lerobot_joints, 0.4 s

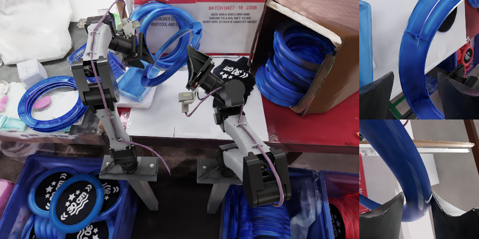R joints 15 46 20 58 -43 -85, 242 -34 383, 43 82 39, -45 -18 87, 37. L joints 11 101 97 -69 46 11, 357 138 230, 32 -67 -67, -24 -74 63, 62. Camera -313 -55 872, 53 6 -84, 5 -100 -4
{"right_j1.pos": 14.7, "right_j2.pos": 46.0, "right_j3.pos": 20.2, "right_j4.pos": 57.9, "right_j5.pos": -43.2, "right_j6.pos": -85.1, "right_grip.pos": 42, "left_j1.pos": 10.8, "left_j2.pos": 101.4, "left_j3.pos": 96.6, "left_j4.pos": -69.4, "left_j5.pos": 45.9, "left_j6.pos": 10.7, "left_grip.pos": 71}

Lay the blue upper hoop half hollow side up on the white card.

{"right_j1.pos": 14.7, "right_j2.pos": 46.0, "right_j3.pos": 20.2, "right_j4.pos": 57.9, "right_j5.pos": -43.2, "right_j6.pos": -85.1, "right_grip.pos": 0, "left_j1.pos": 10.9, "left_j2.pos": 101.6, "left_j3.pos": 95.4, "left_j4.pos": -69.2, "left_j5.pos": 44.9, "left_j6.pos": 10.2, "left_grip.pos": 71}
